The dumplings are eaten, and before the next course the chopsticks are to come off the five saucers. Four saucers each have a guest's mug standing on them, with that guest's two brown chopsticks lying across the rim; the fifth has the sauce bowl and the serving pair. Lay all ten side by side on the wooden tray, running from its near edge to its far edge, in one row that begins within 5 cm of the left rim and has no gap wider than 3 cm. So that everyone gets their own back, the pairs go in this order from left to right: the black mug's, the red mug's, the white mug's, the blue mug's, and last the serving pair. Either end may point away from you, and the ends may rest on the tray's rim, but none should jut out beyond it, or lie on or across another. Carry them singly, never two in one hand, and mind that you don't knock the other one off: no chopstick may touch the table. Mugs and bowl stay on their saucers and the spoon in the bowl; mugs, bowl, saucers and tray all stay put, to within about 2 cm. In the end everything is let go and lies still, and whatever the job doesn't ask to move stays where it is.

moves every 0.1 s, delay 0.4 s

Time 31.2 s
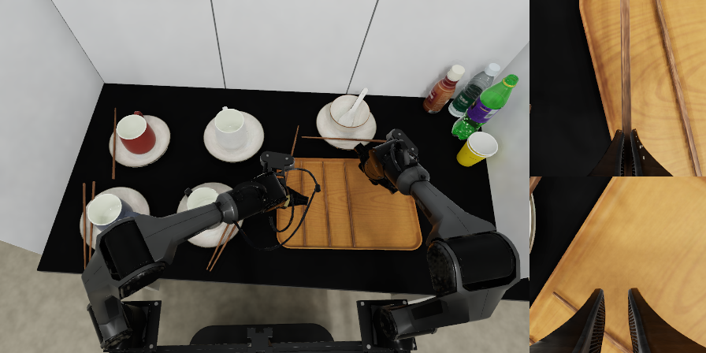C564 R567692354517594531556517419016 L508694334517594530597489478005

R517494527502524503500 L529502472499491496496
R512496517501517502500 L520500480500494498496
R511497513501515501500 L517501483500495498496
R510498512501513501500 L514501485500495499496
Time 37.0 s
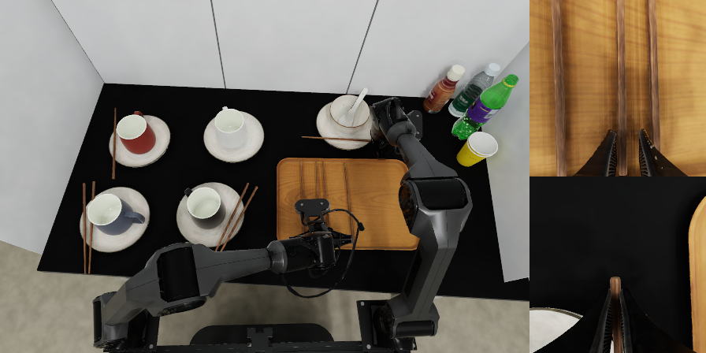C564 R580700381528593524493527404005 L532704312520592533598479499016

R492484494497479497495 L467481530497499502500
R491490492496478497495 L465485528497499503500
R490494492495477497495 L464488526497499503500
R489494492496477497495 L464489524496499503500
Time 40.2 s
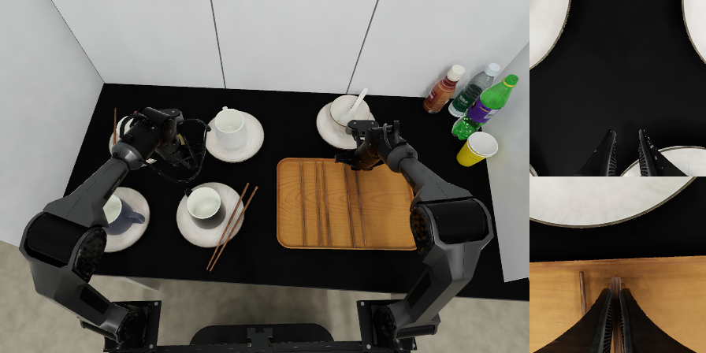C564 R559702363501597523600500498005 L439685356497599516599501512016

R499497501 L461503491498499500500
R500498501 L461503492498500501500
L462502492498500501500
L461502493498500501500
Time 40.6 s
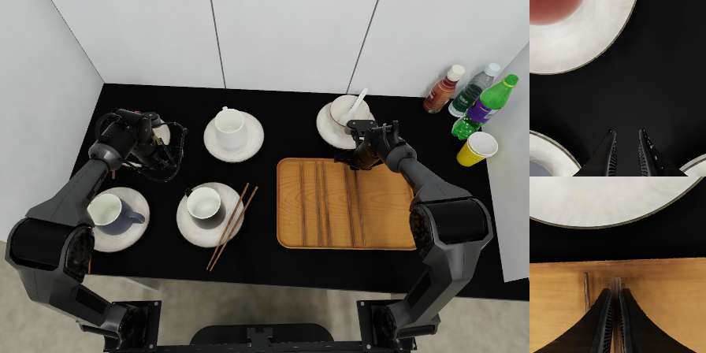C564 R559702363500597524600500499005 L425687354495599512599504514016

L460502493498499501500
L460502493
L460503492498499501500
L460504492497500502500
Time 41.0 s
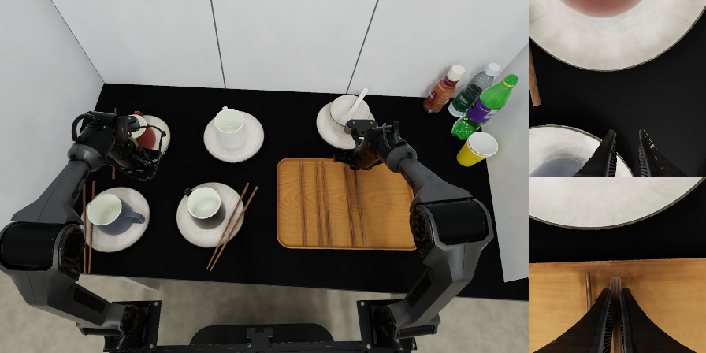C564 R558702363500597524600500499005 L412688352493599508599506516016

L462505492497500502500
L473505495
L477505495498500501500
L478505495
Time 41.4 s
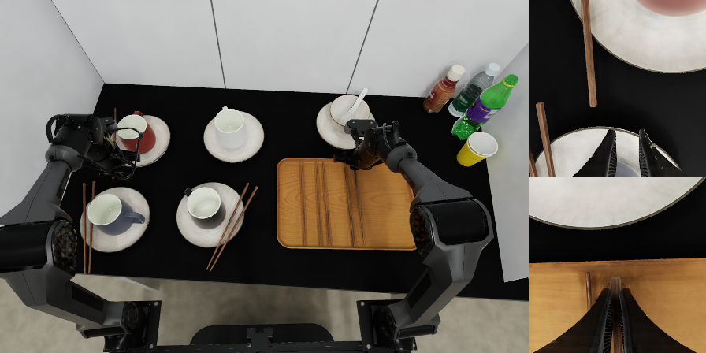C564 R558702363500597524600500499005 L398688350491599506598507518016

L479505496498500500500
L481505496
L485506497498501500500
L489506497
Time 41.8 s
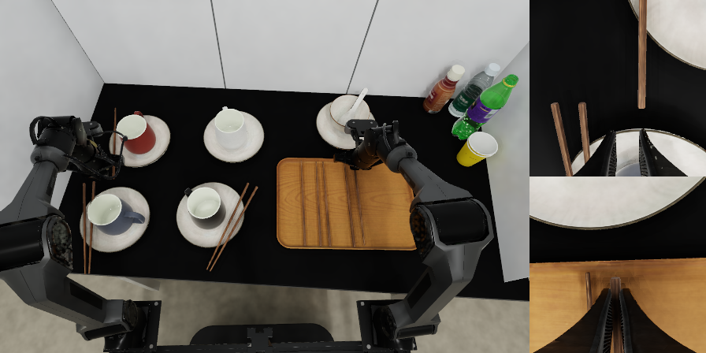C564 R558702363500597524600500499005 L389690348490599503598510519016

L491507498
L492507498499500500500
L492507498
L492508497
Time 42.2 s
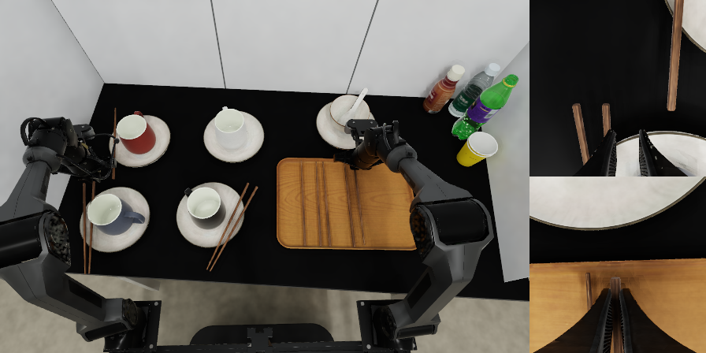C564 R558702364500597524600500499005 L384691347489599501598510519016

L493507497
L496506498
L498504499
L499504499
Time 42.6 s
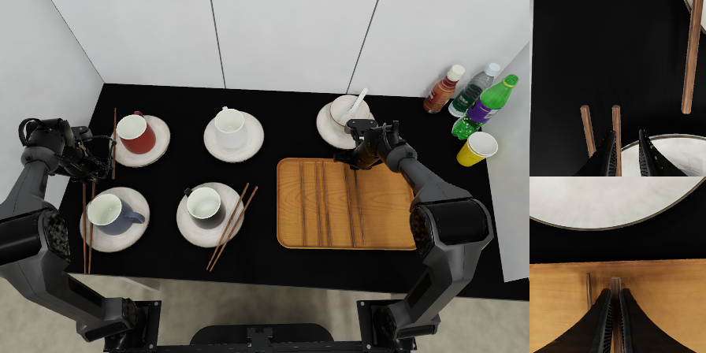C564 R558702364500597524600500499005 L382693346489599500598511519016

L499504499
L499503499
L499503499
L499502499
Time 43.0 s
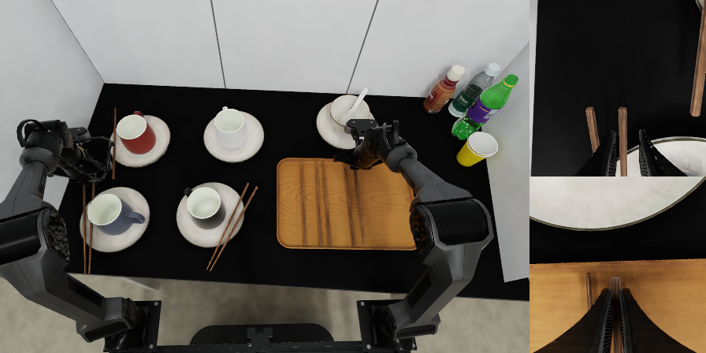C564 R558702364500597524600500499005 L381693346489599500598511519016

hold
hold
hold
hold
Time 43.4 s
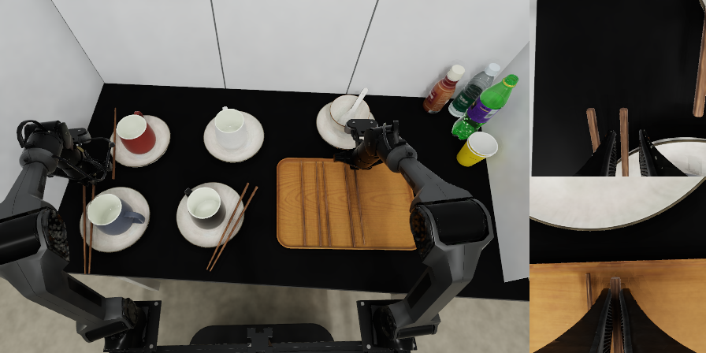C564 R558702364500597524600500499005 L380694346489599500598511518016

R502502500500501500495 L499504499497499500500
R503504500501502499495 L498509499494499500500
R502503500 L498507499494499500500
R501505500 L498506499497499500500
R502506499 L498504499
R502507499 L498505499
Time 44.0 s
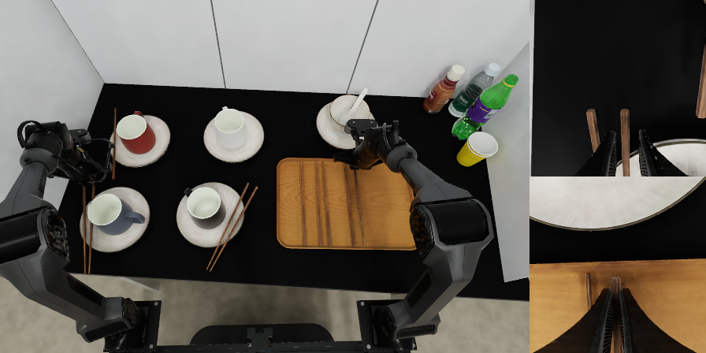C564 R558702364500597524600500499005 L380696346489599499598511518016

R502508499 L499507498
R502509498 L498509499
R502510498 L498508500
R502509498 L498505500
